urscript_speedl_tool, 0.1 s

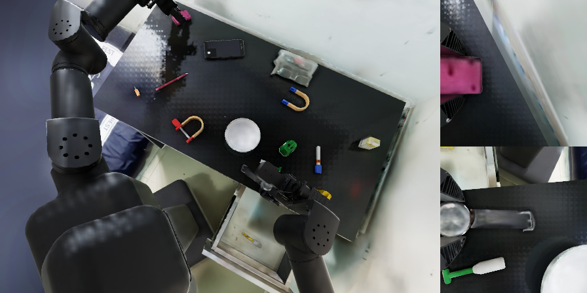R 164 796 38, -24 96 16, 57 0 82, 43. L -159 794 720, 36 91 23, 55 -1 -84, 47. Camera 808, 0 98 21, 100 0 0

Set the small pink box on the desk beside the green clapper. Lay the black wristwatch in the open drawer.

speedl(in_tool([0.033, -0.005, -0.114, 0.02, 0.02, 0.00]), a=5) # right
rq_move(255) # right
speedl(in_tool([0.047, 0.005, -0.109, 0.00, 0.00, 0.00]), a=5) # left
rq_move(247) # left
